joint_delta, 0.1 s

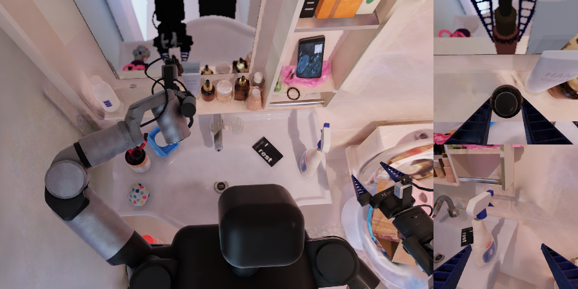R joints 74 -51 -50 -124 11 -41 -10, 243 -428 241, 91 33 -26, 34 -94 -1, 103. L joints 64 150 93 -107 79 70 18, 513 153 284, 64 0 -77, 0 -100 0, 41. Camera 13 59 1214, 33 -2 -94, -6 -100 0

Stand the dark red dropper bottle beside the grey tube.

L500500500502504500502521
